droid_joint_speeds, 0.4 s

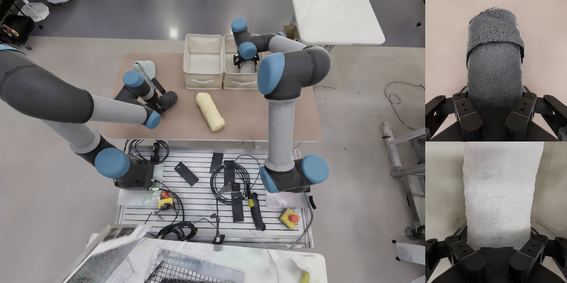R joints -167 -48 80 -118 -108 13, 667 -192 47, 0 -31 -95, 2 -95 31, 85. L joints -212 -83 146 -164 -94 18, 383 309 30, 13 -16 -98, -77 -64 0, 67. Camera -187 5 1000, 35 0 -94, 3 -100 1

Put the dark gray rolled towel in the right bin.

[0.04, -0.03, -0.07, 0.13, -0.07, 0.05, 0.00, 0.00, -0.18, -0.05, 0.25, 0.00, 0.01, 0.69]
